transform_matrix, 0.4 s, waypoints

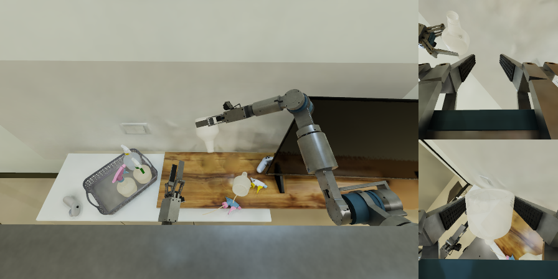R 583 18 428, 28 73 -62, 64 -62 -45, 83. L 443 125 323, 99 -10 14, 17 58 -80, 53. Base. Camera 53 0 1040, 59 0 -81, 0 -100 0
right matrix: 0.714 0.640 0.284 0.583 0.268 -0.624 0.734 0.018 0.647 -0.448 -0.617 0.428; gripper: 0.083
left matrix: 0.002 0.172 0.985 0.443 -0.811 0.576 -0.100 0.125 -0.585 -0.799 0.141 0.323; gripper: 0.053
base: 0.000 0.000 0.000

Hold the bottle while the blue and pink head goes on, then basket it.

right matrix: 0.715 0.639 0.284 0.583 0.268 -0.625 0.734 0.018 0.646 -0.448 -0.618 0.428; gripper: 0.077
left matrix: -0.127 0.356 0.926 0.447 -0.533 0.763 -0.367 0.021 -0.837 -0.540 0.093 0.361; gripper: 0.054
